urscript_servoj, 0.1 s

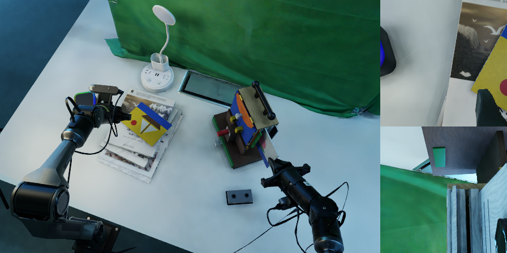R joints 5 83 -48 72 31 91, 370 -154 182, 61 55 -57, -63 77 6, 4. L joints 10 86 -59 -2 35 3, 373 378 140, 50 9 -86, 19 -98 0, 21. Camera 31 -19 1020, 39 15 -91, 35 -94 0
servoj([0.0880, 1.4529, -0.8461, 1.2646, 0.5437, 1.5924]) # right
rq_move(245) # right
servoj([0.1666, 1.4971, -1.0322, -0.0288, 0.6125, 0.0604]) # left
rq_move(201) # left

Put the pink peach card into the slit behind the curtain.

servoj([0.1134, 1.4721, -0.8697, 1.2524, 0.5172, 1.6201]) # right
rq_move(255) # right
rq_move(204) # left
